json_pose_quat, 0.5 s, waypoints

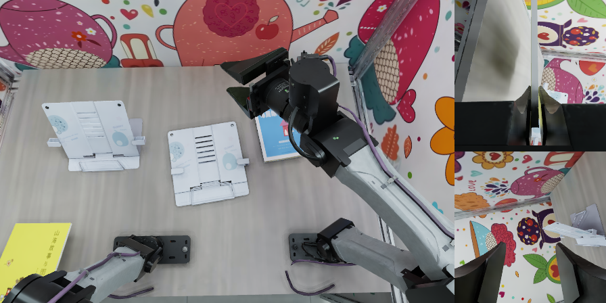R 317 17 320, 78 55 -28, -24 -16 -96, 60. L -130 465 105, 47 85 -25, 19 17 97, 7. Camera -23 28 810, 35 0 -94, -2 -100 -1
{"right": {"position": [0.317, 0.017, 0.320], "rotation": [0.532, -0.710, 0.371, -0.273], "gripper": 0.060}, "left": {"position": [-0.130, 0.465, 0.105], "rotation": [0.130, 0.231, 0.755, 0.600], "gripper": 0.007}}

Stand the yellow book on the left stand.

{"left": {"position": [0.015, 0.519, 0.242], "rotation": [0.242, 0.276, 0.736, 0.569], "gripper": 0.000}}
